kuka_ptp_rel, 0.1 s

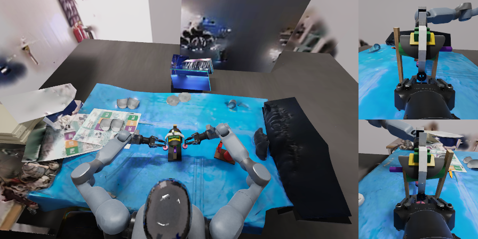R joints 13 49 -47 65 45 -4 -70, 565 -63 184, -5 82 -57, 100 8 2, 28. L joints -1 -40 45 -68 -57 -5 64, 551 94 161, 8 -94 -34, -100 -9 1, 28. Camera -56 -20 1242, 62 1 -79, 6 -100 3

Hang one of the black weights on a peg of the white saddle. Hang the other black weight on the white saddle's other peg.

R: PTP_REL {A1 0.05, A2 0.05, A3 -0.02, A4 -0.14, A5 0.00, A6 0.32, A7 -0.21}
R: GRIP(45.8)
L: PTP_REL {A1 0.01, A2 0.01, A3 0.00, A4 -0.07, A5 -0.03, A6 0.07, A7 0.01}
L: GRIP(45.7)
